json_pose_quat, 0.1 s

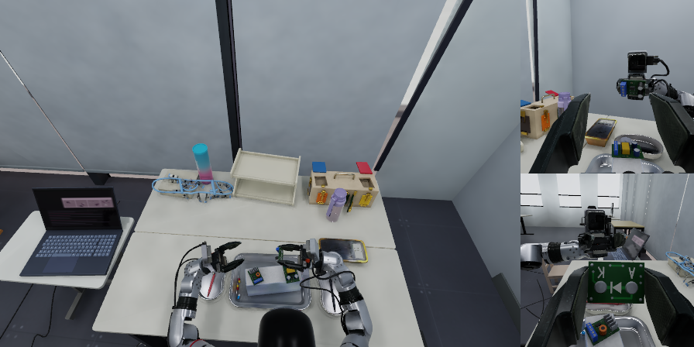R 308 3 264, 5 99 15, 100 -5 -1, 43. L 310 133 266, 24 -88 41, -97 -25 1, 54. Camera -75 47 1052, 68 3 -73, 5 -100 0
{"right": {"position": [0.308, 0.003, 0.264], "rotation": [0.522, -0.475, -0.447, -0.549], "gripper": 0.043}, "left": {"position": [0.310, 0.133, 0.266], "rotation": [0.516, 0.434, -0.327, 0.662], "gripper": 0.054}}

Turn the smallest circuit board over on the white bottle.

{"right": {"position": [0.309, 0.010, 0.233], "rotation": [0.449, -0.555, -0.524, -0.465], "gripper": 0.032}, "left": {"position": [0.311, 0.137, 0.269], "rotation": [0.513, 0.431, -0.324, 0.667]}}
